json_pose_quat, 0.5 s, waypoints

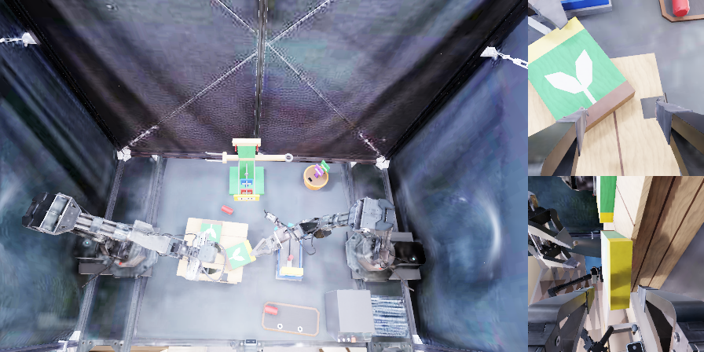R -18 0 106, -42 89 -19, 8 -17 -98, 47. L -60 116 166, -11 -71 -70, -99 15 0, 46. Camera -228 18 1229, 42 -4 -91, 1 -100 5
{"right": {"position": [-0.018, 0.000, 0.106], "rotation": [0.623, -0.751, -0.170, 0.139], "gripper": 0.047}, "left": {"position": [-0.060, 0.116, 0.166], "rotation": [0.294, 0.599, -0.699, 0.255], "gripper": 0.046}}

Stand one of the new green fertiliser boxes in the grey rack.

{"right": {"position": [-0.022, 0.017, 0.123], "rotation": [0.626, -0.750, -0.168, 0.133], "gripper": 0.033}, "left": {"position": [-0.060, 0.117, 0.166], "rotation": [0.295, 0.599, -0.699, 0.255]}}
